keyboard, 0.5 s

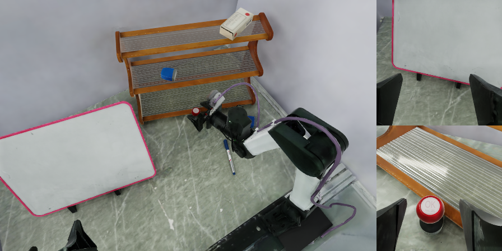R 31 692 386, -74 11 66, 66 -2 75, 70. L -282 490 -37, -51 15 84, 85 -6 53, 88. Camera 767, 0 91 42, 100 0 0

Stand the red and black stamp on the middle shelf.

R> w1 x1
